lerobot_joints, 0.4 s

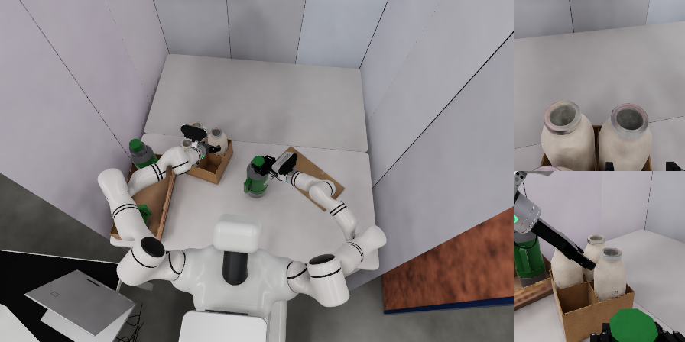R joints 32 90 -113 -90 -102 -35 152, 469 -27 267, 52 71 -48, 80 -59 -1, 46. L joints -53 -73 135 86 -43 -49 -55, 549 187 234, 67 -13 -73, -20 -98 -1, 63. Camera -128 -49 1354, 46 2 -89, 9 -100 2
{"right_j1.pos": 32.5, "right_j2.pos": 89.6, "right_j3.pos": -112.5, "right_j4.pos": -89.5, "right_j5.pos": -101.7, "right_j6.pos": -35.3, "right_j7.pos": 151.7, "right_grip.pos": 73, "left_j1.pos": -52.7, "left_j2.pos": -73.1, "left_j3.pos": 134.9, "left_j4.pos": 85.9, "left_j5.pos": -43.2, "left_j6.pos": -48.5, "left_j7.pos": -55.3, "left_grip.pos": 99}

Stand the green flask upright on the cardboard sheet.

{"right_j1.pos": 34.2, "right_j2.pos": 87.7, "right_j3.pos": -107.9, "right_j4.pos": -89.5, "right_j5.pos": -103.0, "right_j6.pos": -38.8, "right_j7.pos": 155.3, "right_grip.pos": 1, "left_j1.pos": -52.9, "left_j2.pos": -73.3, "left_j3.pos": 134.8, "left_j4.pos": 85.8, "left_j5.pos": -43.1, "left_j6.pos": -48.6, "left_j7.pos": -55.5, "left_grip.pos": 100}
